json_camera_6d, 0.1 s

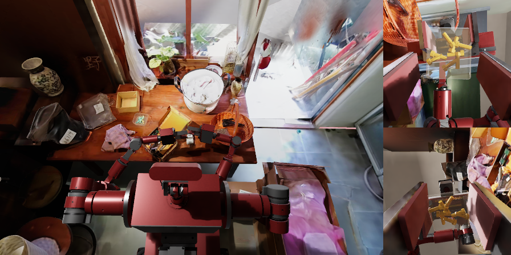R -12 17 1273, -97 -22 12, -1 51 86, 36. L -38 42 1261, 99 -14 10, 4 -40 -92, 53. Camera 1350, 1 -51 -86
{"right": {"position": [-0.012, 0.017, 1.273], "rotation": [0.249, -0.831, 0.498, -0.008, 0.513, 0.859], "gripper": 0.036}, "left": {"position": [-0.038, 0.042, 1.261], "rotation": [-0.164, -0.906, 0.389, 0.036, -0.400, -0.916], "gripper": 0.053}}

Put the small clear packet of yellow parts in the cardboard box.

{"right": {"position": [-0.012, 0.017, 1.273], "rotation": [0.250, -0.830, 0.498, -0.010, 0.512, 0.859], "gripper": 0.025}, "left": {"position": [-0.037, 0.042, 1.261], "rotation": [-0.164, -0.906, 0.389, 0.036, -0.400, -0.916], "gripper": 0.048}}
